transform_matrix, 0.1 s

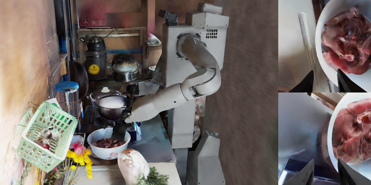R 393 220 204, 12 39 -91, 88 38 28, 35. L 491 444 201, 38 -32 -87, -20 -95 26, 35. Camera 479 1804 983, -9 -94 -34, -100 9 0
right matrix: -0.460 0.879 0.122 0.393 0.836 0.382 0.394 0.220 0.300 0.284 -0.911 0.204; gripper: 0.035
left matrix: 0.904 -0.196 0.380 0.491 -0.072 -0.946 -0.317 0.444 0.422 0.260 -0.869 0.201; gripper: 0.035

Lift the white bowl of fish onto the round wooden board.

right matrix: -0.454 0.884 0.114 0.382 0.840 0.382 0.386 0.212 0.298 0.271 -0.916 0.203; gripper: 0.036
left matrix: 0.904 -0.197 0.380 0.478 -0.071 -0.945 -0.320 0.445 0.422 0.262 -0.868 0.204; gripper: 0.036
